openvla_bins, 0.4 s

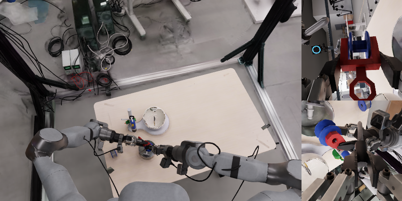R -11 226 1131, -68 -3 73, -73 -7 -68, 16. L -26 231 1220, 98 21 0, -9 41 91, 50. Camera 1315, 2 -46 -89

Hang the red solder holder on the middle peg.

122 138 136 93 120 174 0 128 128 128 128 128 128 22
